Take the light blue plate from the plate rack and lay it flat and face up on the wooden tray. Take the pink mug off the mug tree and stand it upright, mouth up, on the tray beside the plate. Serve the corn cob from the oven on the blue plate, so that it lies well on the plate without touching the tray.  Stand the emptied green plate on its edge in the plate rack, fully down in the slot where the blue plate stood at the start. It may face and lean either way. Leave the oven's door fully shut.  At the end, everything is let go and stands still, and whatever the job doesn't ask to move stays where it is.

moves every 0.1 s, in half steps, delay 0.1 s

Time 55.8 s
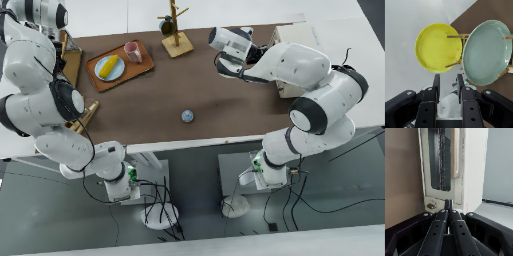C568 R594709423582556509556417504001e596629321 L345688383471568433527573563026e393631318

L494490530486500497500
L494496524486502499500
L495496522488502499500
L495492520488502499500
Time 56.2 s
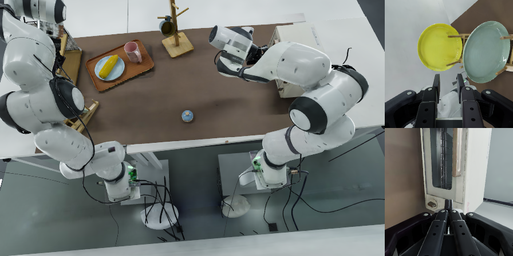C568 R594710423581557508557418506001e596629321 L345688385472568432527574562026e393632321

L495490520490502499500
L493492518494502502500
L493494516
L494496508
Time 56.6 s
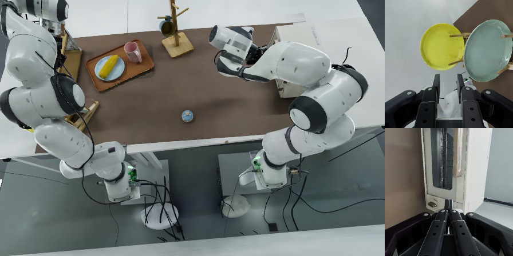C568 R594710423581558508557418506001e596629322 L344688387471564429527577558026e392633325

L496496500
L498496496
L498496494
L500498494
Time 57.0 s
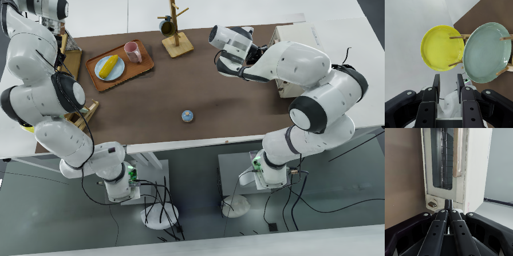C568 R594710423581558508557418506001e596629322 L344687388471564429527577558026e391633326

L502500494
L502500494
L502500494
L502500494
L500500494
L500500494
L500502494
L500504494
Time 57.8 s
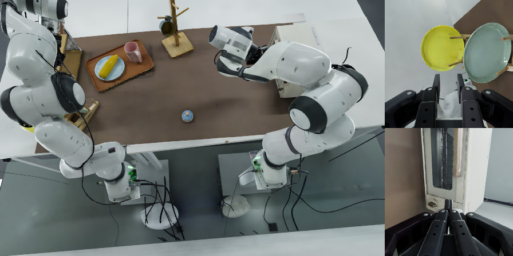C568 R594710423581558508557418506001e596629322 L344687388471565429527576559026e392633326

L500504496
L500504498
hold
L500502504
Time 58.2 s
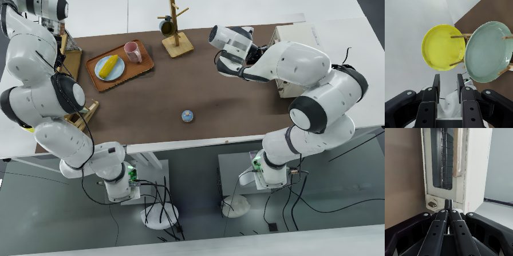C568 R594710423581558508557418506001e596629322 L344687387471564429527577558026e392633325

L498502504
L498502504
R500498500500500500540 L500502504
R500498500500500500540
R500498500500500500540
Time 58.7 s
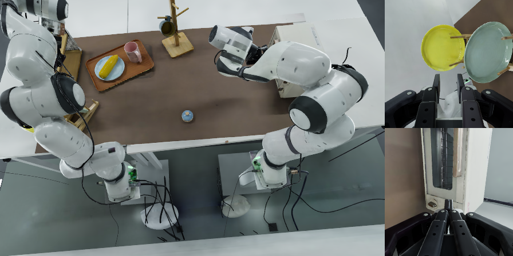C568 R594710423581558508557418506014e596629322 L344687387471564429527576558026e392633325

R500498500500500500529
R500498500500500500517
hold
hold
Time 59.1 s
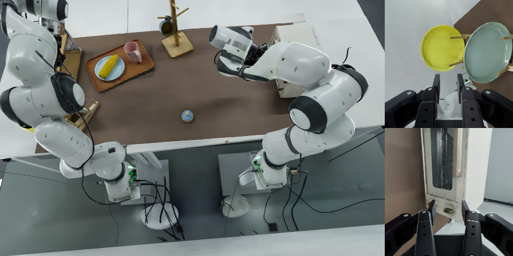C568 R594710423581558508557418506044e596629322 L344687387471565429527576558026e392633325

hold
hold
hold
hold
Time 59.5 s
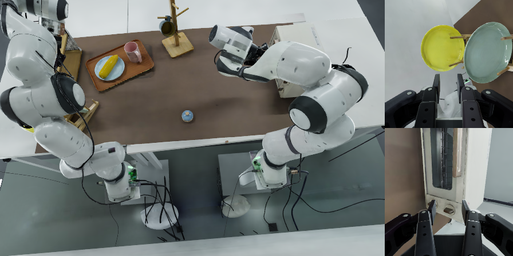C568 R594710423581558508557418506044e596629322 L344687387471565429527576558026e392633325

hold
hold
hold
hold
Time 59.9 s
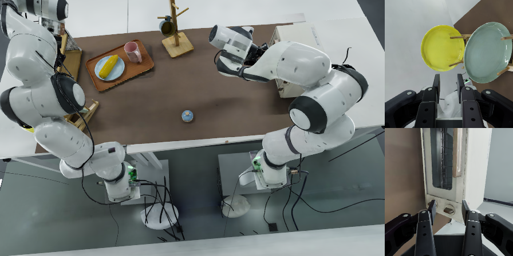C568 R594710423581558508557418506044e596629322 L344687387471565429527576558026e392633325

hold
hold
hold
hold
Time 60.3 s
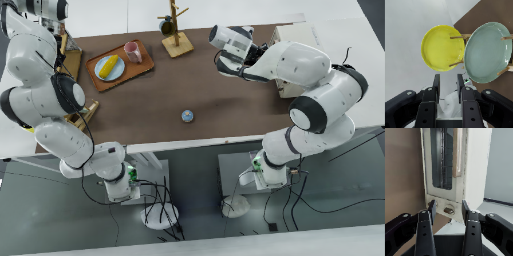C568 R594710423581558508557418506044e596629322 L344687387471565429527576558026e392633325

done
